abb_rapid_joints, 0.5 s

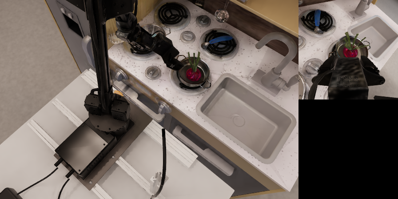R joints 27 14 51 -79 50 128, 259 -9 63, 43 -64 -63, -64 -71 29, 53. Camera -101 -211 660, 32 27 -91, 65 -76 0
MoveAbsJ [26.8,14.0,51.1,-78.6,50.5,128.2], vmax, fine, tool0;
g_MoveTo 53.2;

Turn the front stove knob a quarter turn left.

MoveAbsJ [22.0,5.9,50.3,-59.9,38.1,94.0], vmax, fine, tool0;
g_MoveTo 25.4;
